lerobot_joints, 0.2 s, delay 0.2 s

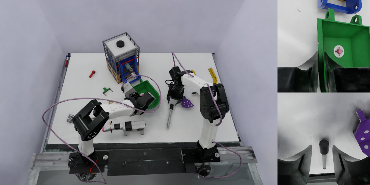R joints 17 115 80 -52 0 34, 329 -191 34, 6 1 -100, -31 -95 -2, 41. L joints -54 106 64 -19 -53 -78, 338 52 80, 82 24 -52, 46 -81 35, 10. Camera -169 60 981, 52 -3 -86, -3 -100 2
{"right_j1.pos": 16.6, "right_j2.pos": 115.1, "right_j3.pos": 79.9, "right_j4.pos": -52.4, "right_j5.pos": 0.1, "right_j6.pos": 34.5, "right_grip.pos": 44, "left_j1.pos": -53.8, "left_j2.pos": 105.6, "left_j3.pos": 63.8, "left_j4.pos": -18.6, "left_j5.pos": -52.7, "left_j6.pos": -78.2, "left_grip.pos": 10}

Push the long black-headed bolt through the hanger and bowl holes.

{"right_j1.pos": 11.6, "right_j2.pos": 129.3, "right_j3.pos": 100.3, "right_j4.pos": -75.1, "right_j5.pos": -10.5, "right_j6.pos": 26.2, "right_grip.pos": 45, "left_j1.pos": -53.8, "left_j2.pos": 105.6, "left_j3.pos": 63.8, "left_j4.pos": -18.6, "left_j5.pos": -52.7, "left_j6.pos": -78.2, "left_grip.pos": 0}
